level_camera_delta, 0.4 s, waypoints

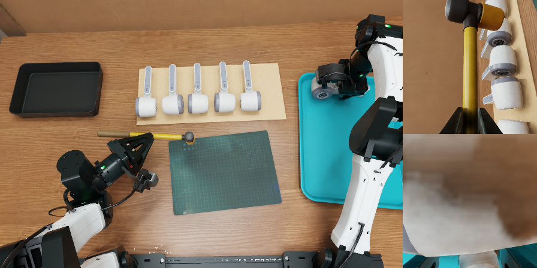R 413 775 433, 6 100 0, 6 0 100, 49. L -147 659 235, 69 15 70, -2 98 -20, 13. Camera 801, -2 94 35, 100 2 0

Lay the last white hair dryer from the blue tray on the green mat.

R500500500501500500451 L501500500500500500487
